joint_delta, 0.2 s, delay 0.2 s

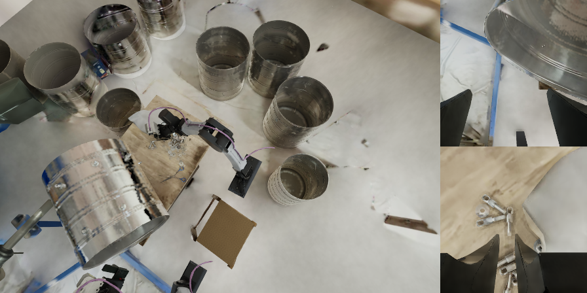R joints -3 119 73 5 -37 -31, 514 -251 49, 64 56 -52, 69 -73 6, 17. L joints 16 58 75 -51 14 10, 275 352 305, 83 -2 -56, -2 -100 0, 87. Camera -9 -16 1324, 14 -27 -95, -88 -48 0

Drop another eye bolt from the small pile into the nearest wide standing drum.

R502515499532497508501
